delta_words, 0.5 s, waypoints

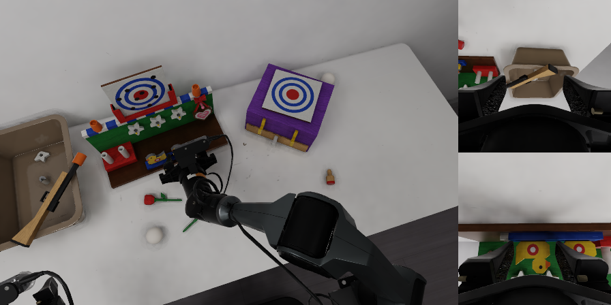R -125 726 300, -34 56 76, -92 -1 -40, 60. L -344 557 -34, -31 78 55, -89 -3 -46, 73. Camera 767, 0 92 39, 100 0 0

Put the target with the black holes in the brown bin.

R right 26 up 28 near 34 tipnear 1 ccw 1 close 1 L right 0 close 23
